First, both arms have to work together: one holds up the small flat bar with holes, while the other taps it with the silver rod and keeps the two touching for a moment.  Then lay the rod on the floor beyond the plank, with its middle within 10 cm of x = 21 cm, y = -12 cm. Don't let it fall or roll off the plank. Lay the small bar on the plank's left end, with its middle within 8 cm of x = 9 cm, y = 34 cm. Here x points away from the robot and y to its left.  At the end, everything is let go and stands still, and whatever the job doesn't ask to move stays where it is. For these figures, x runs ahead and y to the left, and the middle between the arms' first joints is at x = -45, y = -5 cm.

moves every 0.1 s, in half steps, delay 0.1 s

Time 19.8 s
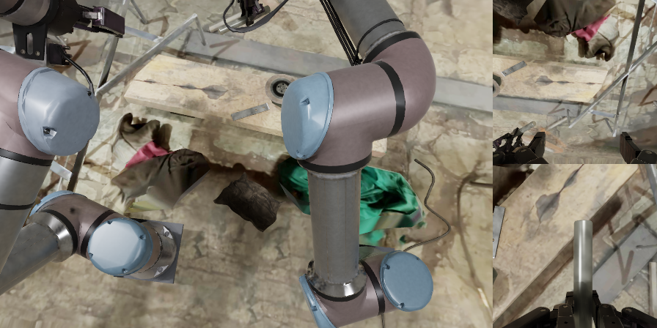C572 R501681422500600500450500586023 L429616354507588548401501514087

R502494505
R501498503
hold
hold
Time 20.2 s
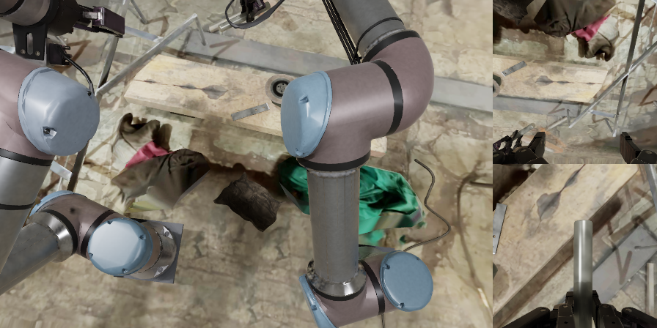C572 R501680422500600500448500586023 L429616354507588548401501514087

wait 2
L502502501
L504506505499496497500
L510512510497492496500
L520520518495488493500
L528530524492482489500
L539538530491476486500
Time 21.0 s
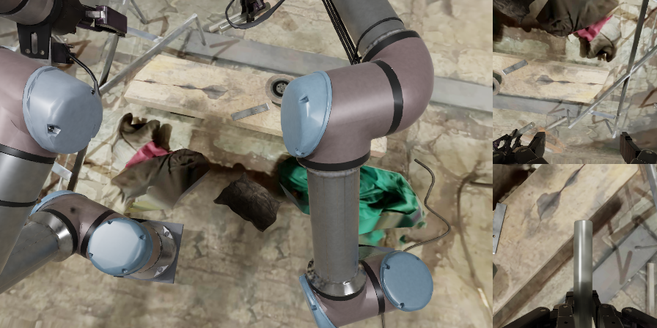C572 R501681422500600500448500586023 L430617355507588547401502511087

L547548534489470483500
L556558539487466482500
L563568543485460478500
L569578546483456477500
